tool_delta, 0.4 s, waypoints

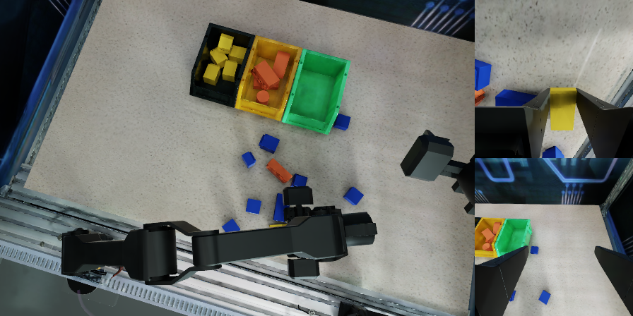R 344 461 118, 16 66 73, 97 2 -23, 86. L 131 725 -25, 0 100 0, 4 0 -100, 29. Camera 750, 0 98 20, 100 0 0

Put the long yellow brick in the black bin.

R500500500 L491470420504508486489
